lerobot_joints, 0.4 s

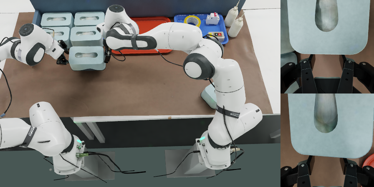R joints 26 40 29 -78 -4 122 -38, 455 191 103, -13 27 -95, 99 1 -14, 52. L joints 111 48 -110 -149 45 135 64, 461 414 106, 22 -22 -95, -97 0 -22, 54. Camera -292 11 1175, 43 -1 -90, -2 -100 0
{"right_j1.pos": 25.9, "right_j2.pos": 39.9, "right_j3.pos": 29.3, "right_j4.pos": -78.2, "right_j5.pos": -3.8, "right_j6.pos": 121.8, "right_j7.pos": -37.8, "right_grip.pos": 59, "left_j1.pos": 111.4, "left_j2.pos": 48.3, "left_j3.pos": -109.6, "left_j4.pos": -148.8, "left_j5.pos": 45.4, "left_j6.pos": 135.5, "left_j7.pos": 63.8, "left_grip.pos": 61}

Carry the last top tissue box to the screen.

{"right_j1.pos": 27.7, "right_j2.pos": 43.6, "right_j3.pos": 30.3, "right_j4.pos": -73.0, "right_j5.pos": -2.5, "right_j6.pos": 122.2, "right_j7.pos": -37.3, "right_grip.pos": 60, "left_j1.pos": 110.6, "left_j2.pos": 50.3, "left_j3.pos": -109.2, "left_j4.pos": -150.7, "left_j5.pos": 44.4, "left_j6.pos": 137.0, "left_j7.pos": 63.7, "left_grip.pos": 61}
